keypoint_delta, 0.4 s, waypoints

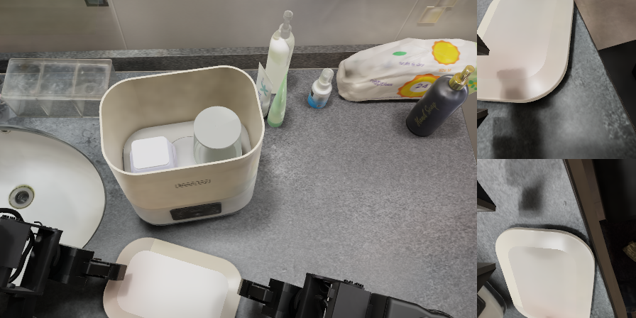R 65 769 83, -45 85 27, -84 -51 18, 55. L -201 792 124, 48 88 5, -85 45 26, 55. Camera 854, 4 92 39, 100 -4 0

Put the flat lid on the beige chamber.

R451520469525503508515507520 L500500500504498499496502501
